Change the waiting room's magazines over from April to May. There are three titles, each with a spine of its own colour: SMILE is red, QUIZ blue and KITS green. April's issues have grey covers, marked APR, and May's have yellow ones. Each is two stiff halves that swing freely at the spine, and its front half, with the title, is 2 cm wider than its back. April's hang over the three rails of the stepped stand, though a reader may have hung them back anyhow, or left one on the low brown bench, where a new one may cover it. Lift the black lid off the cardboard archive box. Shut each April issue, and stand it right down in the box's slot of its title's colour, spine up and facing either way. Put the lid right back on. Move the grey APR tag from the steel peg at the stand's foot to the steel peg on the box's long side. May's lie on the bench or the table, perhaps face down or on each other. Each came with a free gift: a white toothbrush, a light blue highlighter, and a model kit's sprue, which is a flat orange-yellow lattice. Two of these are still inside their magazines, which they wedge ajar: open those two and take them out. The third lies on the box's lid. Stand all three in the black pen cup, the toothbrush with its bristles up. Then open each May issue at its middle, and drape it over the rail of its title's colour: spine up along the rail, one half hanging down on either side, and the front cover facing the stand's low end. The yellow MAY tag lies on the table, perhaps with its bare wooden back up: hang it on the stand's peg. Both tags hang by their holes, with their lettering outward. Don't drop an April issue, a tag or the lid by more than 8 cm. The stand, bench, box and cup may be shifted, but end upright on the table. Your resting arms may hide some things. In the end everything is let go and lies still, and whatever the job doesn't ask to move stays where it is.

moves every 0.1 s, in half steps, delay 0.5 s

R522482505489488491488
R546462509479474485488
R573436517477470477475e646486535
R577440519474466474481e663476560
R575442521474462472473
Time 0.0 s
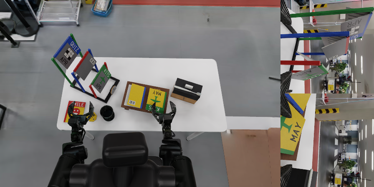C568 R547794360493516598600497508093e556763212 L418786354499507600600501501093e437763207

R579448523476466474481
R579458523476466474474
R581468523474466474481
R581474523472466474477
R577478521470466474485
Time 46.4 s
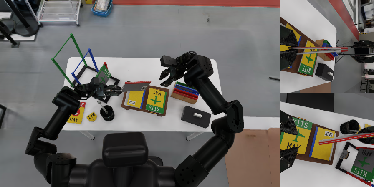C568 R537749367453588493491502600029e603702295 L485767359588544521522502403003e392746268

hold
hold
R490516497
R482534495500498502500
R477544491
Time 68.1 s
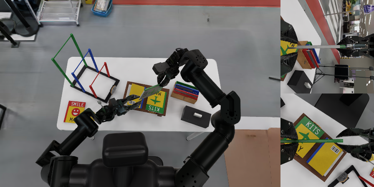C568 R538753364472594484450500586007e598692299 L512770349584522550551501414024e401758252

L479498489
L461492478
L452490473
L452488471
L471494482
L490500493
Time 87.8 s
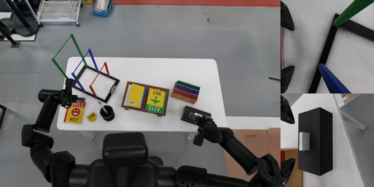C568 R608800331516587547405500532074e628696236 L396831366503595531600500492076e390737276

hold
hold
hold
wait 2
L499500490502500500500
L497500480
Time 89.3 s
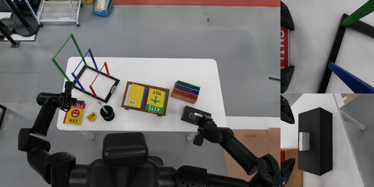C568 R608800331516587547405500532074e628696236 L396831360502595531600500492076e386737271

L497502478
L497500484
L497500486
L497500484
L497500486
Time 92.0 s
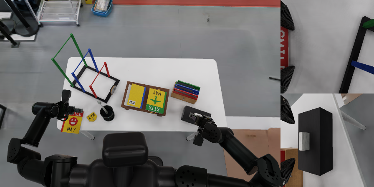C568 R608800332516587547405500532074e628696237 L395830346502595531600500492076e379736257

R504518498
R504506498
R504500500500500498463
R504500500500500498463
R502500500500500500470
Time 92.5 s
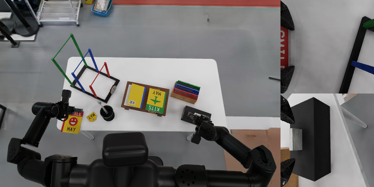C568 R609810336516586548405499533074e627698245 L395830346502595531600500492076e379736257

R502500500500500500487
R502500500500500500489
R502500500500500500489
R502500500500500500489
hold
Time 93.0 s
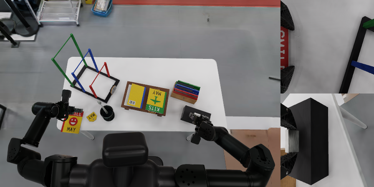C568 R609812335516586548405500533050e627698246 L395830346502595531600500492076e379735257

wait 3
R500468500 L500472500502498498500
R498436498 L500444502502498496500
R484400505 L497428484509490481489
R470384504 L501424460518480465489
R455378513 L490450437516478465481
R473422518 L493486447507488480486
R468420524 L498492442510484475491e500492410
R465414542 L506480440519478459486e524526373
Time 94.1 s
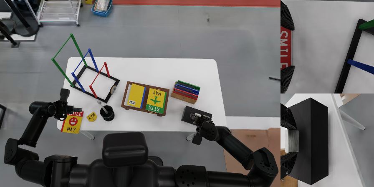C568 R608805333516588546405501533050e628697242 L396822346507594533600495494075e376732254

R455398581506498498490 L495488424519472457488
R463418606 L493496425519472457480
R473438617 L496500430519474455486
R486468623 L496508432519472455480
R496488626 L494516432519470455486
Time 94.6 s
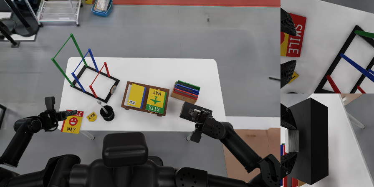C568 R600783334516588545406500533050e627695238 L398810336527583549594465506054e370722231

R505510613e466518594 L496522430519472455487
R510522601e465526582 L501528428517474455493
R506538566 L506540428517474455500
R505536540 L506546430517474455500
R505520518 L508558432517474453500
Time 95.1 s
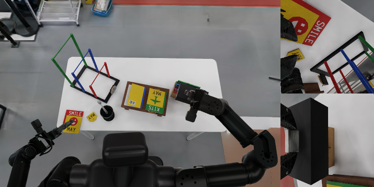C568 R592769361516587547405500532050e625693260 L399808319543555571568428514028e384731203

R504508504 L508566434519474453500
L510574440517476457500
L511578449512480463500
L510548475507488478500
L510522497500498494500
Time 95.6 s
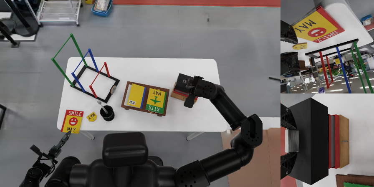C568 R593776379516586548405500532050e618697276 L398814302541522589530405509019e399739194

L508504502
L508504500
L508504499
L508504499
L508504499
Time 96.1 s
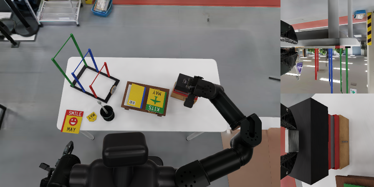C568 R593776380517586547405500532050e618697277 L399827290528500596500400500019e407752202

L508504499
L508504499
L504502500
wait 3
R498504500
R496510498
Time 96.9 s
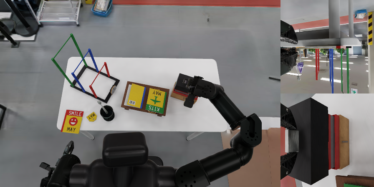C568 R593776380517586548405500532050e618697277 L399827290529500596500400499019e407752202

R494516496
R494514496
R496514496
R498516498
R498516498
R498516498
R500516498
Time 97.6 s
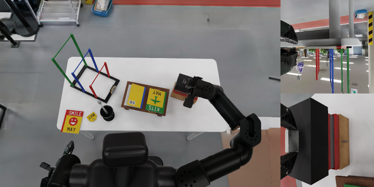C568 R593778380517586548406500533050e617697277 L400827290529500596500400499019e407752203

R500516496
R500516496
R500518498
R500518498
R500516496
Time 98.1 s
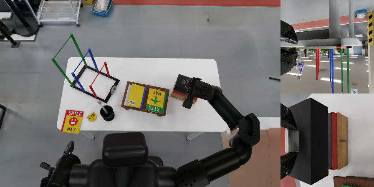C568 R593781380517586548405500532050e617698277 L400827290529500596500400499019e407752203

R500516496
R500516498
R498518498
R498518498
R500516496
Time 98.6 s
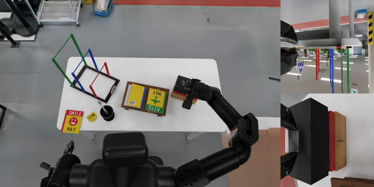C568 R593784380517586548405500533050e617699278 L400827290529500596500400499019e407752203

R502516496
R502516498
R500516498
R500516498
R500516498
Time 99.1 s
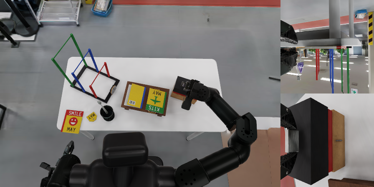C568 R592787380517586548405500532050e616700278 L400827290529500596500400499019e407752203

R500516498
R500514498
R502514496
R502512496
R500508498
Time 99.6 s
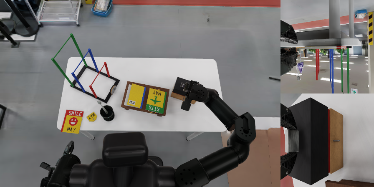C568 R593791380517586548405500532050e616702279 L400827290529500596500400499019e407752203

R500506498
R500500500
hold
hold
hold
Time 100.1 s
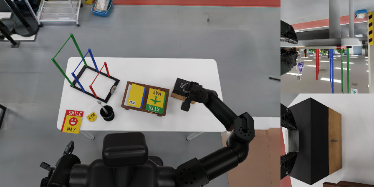C568 R593793380517586548405500532050e616702279 L400827290529500596500400499019e407752203

R500502500500500500523
R500502500500500500523
R500500498500500500518
R500500498500500500507
hold
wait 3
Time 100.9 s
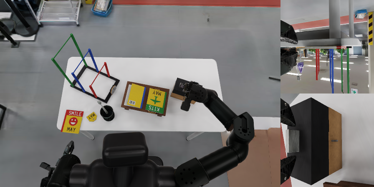C568 R593793380517586548405500533067e616702279 L400827290529500596500400499019e407752203

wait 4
L507500514
L514498529
L518494537
L516492537500500498500
L512494535
L510494531
L508496529
L508496527
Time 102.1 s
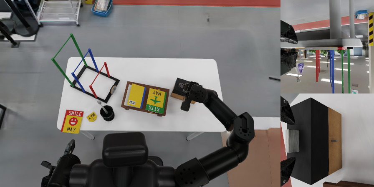C568 R593793380517586548405500532071e616702279 L401828294530500595501400500019e407753203

L507496516
L507496514
L505498514
L505498518
L505498512
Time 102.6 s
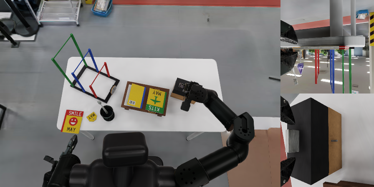C568 R593793380517586548405500532071e616702279 L404827301530501595500400501019e408754204

L505490508499500490500
L506482506497500484500
L500488504499500490481
L496496500500500498481
L494498500502500500489
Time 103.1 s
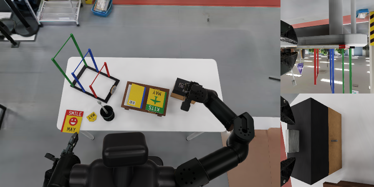C568 R593793380517586548405500532071e616702279 L405827305530500595500400500019e409755205

L494498502
L496498502
hold
hold
hold
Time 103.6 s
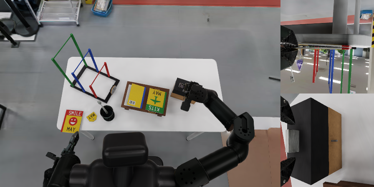C568 R593793380517586548405500532071e616702279 L406825306530499595493400501003e408755205

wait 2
R498478494 L498480502501502518498
R495454486 L496460504504504536498
R493438488 L488448507507506543498
R491436489 L485452509507506543498
R492460496 L481454515509508545497
R494484504 L479456517509510545497
R498496502 L477458523509512545497
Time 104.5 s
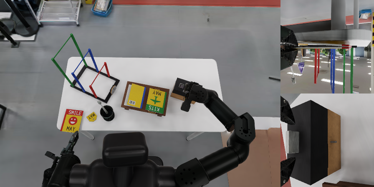C568 R593791378517587547406501533071e616702278 L406823307532501595502400501003e408753203

L476460525511514543497
R498498502 L472460528513516543497
R498498502 L470460530513516545497
R498496502 L480438529513514541497
L493422524514514535497
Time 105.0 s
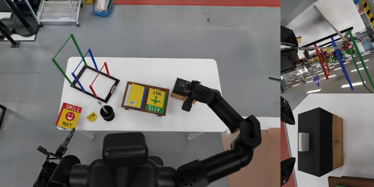C568 R592782376517586548405501533071e618699275 L403813310538509592540409493003e406746196

R498498502 L519400511509510521497
L540388501504504506497
R498498502 L558384502e513456453
L560388510e514466463
R498496502 L564392530504504502497
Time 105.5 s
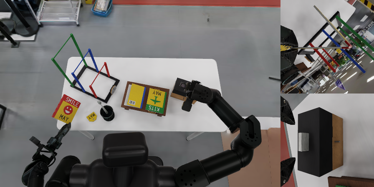C568 R592782376517586548405501533071e618699275 L399801316545516588569431477003e399741195

L569404542504504504497
L576418561504504502497
L580428573504506500497
L581442587504506500497
L582458593504506500497
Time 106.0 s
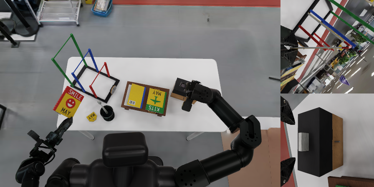C568 R592782376517586548405501533071e618699275 L411775320547517586571435474003e398731188

L578482601504506500497
L571502607502506500497
L557524608
L551534607
L540544595502502498497
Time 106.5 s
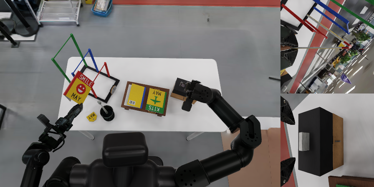C568 R592782376517586548405500533071e618699275 L428759337548518586572437472003e392735198

L533540584
L519522549
L509502519
L502496504
hold
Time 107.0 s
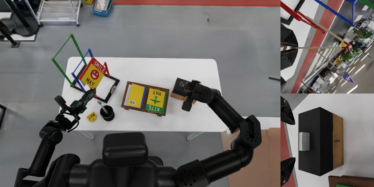C568 R592782376517586548405500533071e618698275 L443765363551518584572437470003e388747224

hold
hold
hold
hold
hold
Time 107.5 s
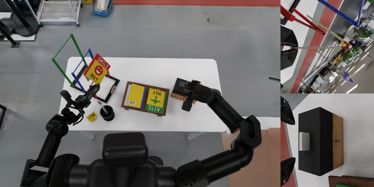C568 R592781376517586548405500533071e618698275 L446769371551517584571437469003e391752234

L502522498504504506497
L502544496507504510497
L500562496503502508497
L502566496502500506497
L502562498500500506497
L504556498502500506497
L500548502504500506497
L502546500502500506497
L500540500502500506497
L500536500502500506497
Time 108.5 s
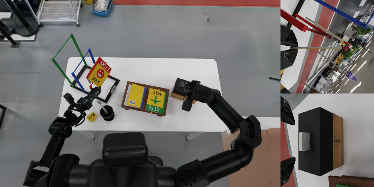C568 R592781376517586548405500533071e618698275 L446781371552517584575444465003e394754233

L500536500501498508497
L500534500504500506497
L502536500504500506497
L498538500501498508497
L502520500
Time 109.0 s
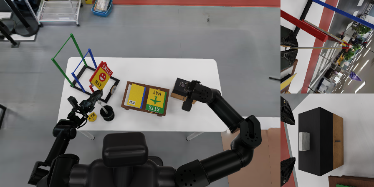C568 R592781376517586548405500533071e618698275 L446792371551518584578450463003e398757234

L502506500
hold
hold
hold
L500502500500502500518
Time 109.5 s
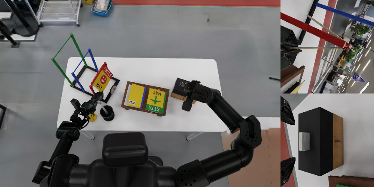C568 R592781376517586548405500533071e618698275 L446801371549519585582456463003e401759235

L500502500500502500518
L498502500500500500514
L498502498500500500506
hold
L498504498
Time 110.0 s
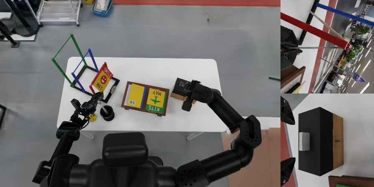C568 R592781376517586548405500533071e618698275 L446801371549519585582456463004e401759235

L498504498
L498504498
hold
hold
hold
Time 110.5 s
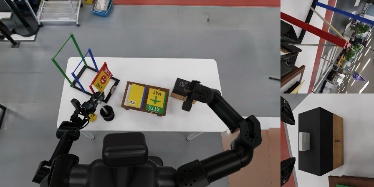C568 R592781376517586548405500533071e618698275 L446801371550518585581456462020e401759235

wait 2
R472492492496498502495 L491498491
R445484483492496501495 L483498483500498502500
R413472481492492503489 L472490468
R399470476490492503491 L463482456
R391466473488490503486 L454482435502500504500
R391466473488490505490 L451480423503502508500
R393464475490490505489 L446476404510508525500
R393466473490492503493e467508540 L445472392515512541500
R393466473488492503500e463512544 L455476393517516547500
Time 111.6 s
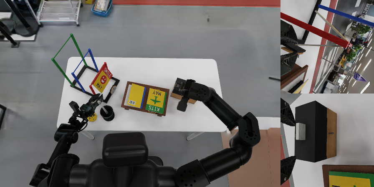C568 R580778372515589542405501531064e617698278 L443801366549519585582457462020e398757230

R392470471488490505500 L466476402519518549500
R409474476490492505500 L481480417519518551500
R425478481492494503500 L490482431521518551500
R460486492 L505484446521518549500
R486494499 L515488459519516549500
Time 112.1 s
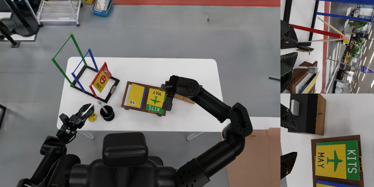C568 R553769364509594532403501524049e610697288 L432795343551522583586480453020e388743213

L528484472521518549500
L533486478521518549500
L539488486521518549505
L545490491521518549505
L552490497523518550500
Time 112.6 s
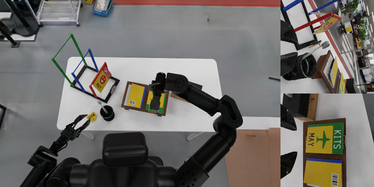C568 R536764359505597525402500518048e602697296 L430792324552532579574529439020e383727201

L564494500521520547500
L579496511519520547500
L589496522521520547500e501558544
Re500488500 L608498537521520543500e522594558
Re500486500 L615502551519518541500
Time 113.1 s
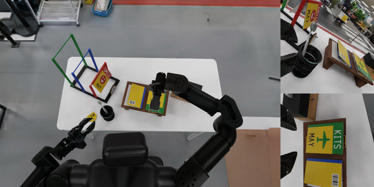C568 R536764359505597525402500519048e602697296 L440791320548542577538570439024e381722200

L622502564520518537500
R502504500 L622506570520516535500
R502504500 L610506567516514529500
R502504498 L598504564513512523500
R502504498 L554500539507506512500
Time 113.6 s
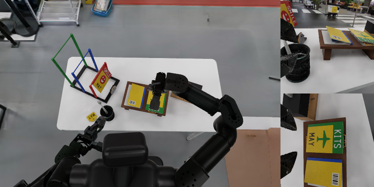C568 R535764359505597525402500519048e602697296 L459793324539550577488586451025e384734209

L521496515
L502496504
L502496502
L502496502
L502496502
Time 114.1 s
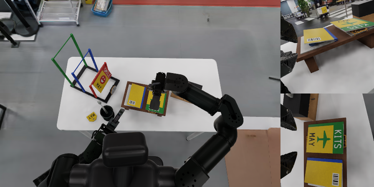C568 R535764359505597526402500519048e602696296 L484796339534550580458584465025e402759225

L502496502
L502496502
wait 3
L507508514
L514514529500502498500
L516518533
L514516535
L514514531
L512510529
L512510525
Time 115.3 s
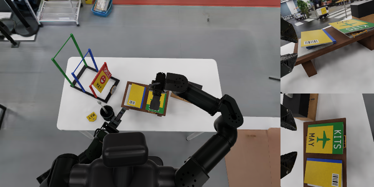C568 R536764359505597525402500519048e602696296 L486797342535550580458584466025e405761228

L512508525
L515506523504500500500
L515504523
L513494511515498511500
L512478503529498520500
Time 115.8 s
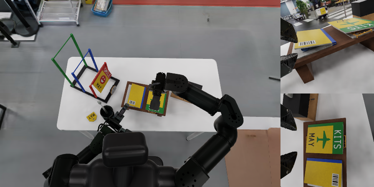C568 R536764359505597525402500519048e602696296 L490800349535550579458584466025e410764234

L521480489529500520500
L519484485527500520500
L519482487527500518494
L517484487527498520494
L517484489527498520494
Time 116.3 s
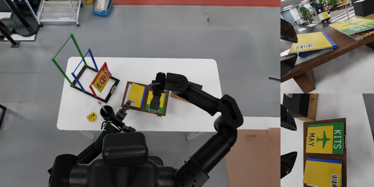C568 R536764359505597525402500519048e602696296 L493799355531543585453585474025e414766236

L519484489529500520500
L511490491527504518500
L505498490525508518500
L498502496515504511482
L498506500504500504482
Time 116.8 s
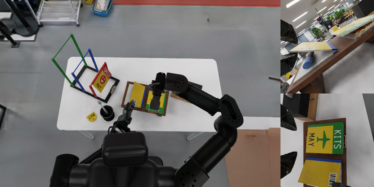C568 R536764359505597525402500519048e602696296 L497791353524523594438578497020e420767234

L500498500500500500489
hold
hold
hold
hold
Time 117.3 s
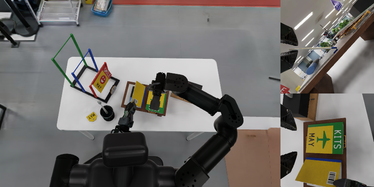C568 R536764359505597525402500519048e602696296 L499789351525507597428568514007e422768233

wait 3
L510492499503500516498
L522484495506500532498
L530480496508500539497
L530482496508500539498
L532484496508500539498
L534486494507502541498
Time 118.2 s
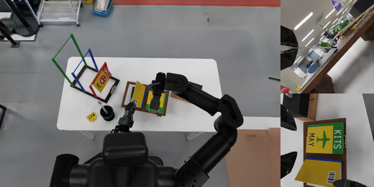C568 R536764359505597525402500519048e602696296 L499788351525507597426566514003e422768234

L536488494507502541498
L538490494507500541498
L540494495507500541498e511500551
L541496493507502541498e508496561
L540496495509502543498
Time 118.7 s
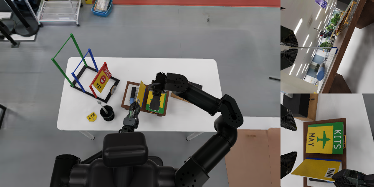C568 R536764359505597525402500519048e602696296 L506784350521509597408535517003e423768239

L540500495509502541497
L538502494508502539498e524494558
L536504494508502539497e524490566
L526500498507502522497
L512498501
